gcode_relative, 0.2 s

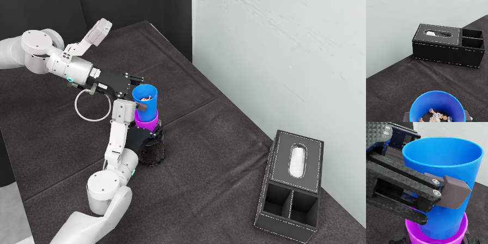R 504 27 146, 68 69 -24, 71 -70 0, 57. L 507 29 237, 72 -55 -43, -60 -80 2, 58. Camera 311 -484 773, 33 56 -76, 86 -51 0

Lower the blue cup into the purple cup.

T1 G91 G1 X0.0 Y0.0 Z0.0 A0.0 B0.0 C0.0 S40.4
T2 G91 G1 X-0.1 Y-0.1 Z-17.9 A0.0 B0.0 C0.0 S43.7
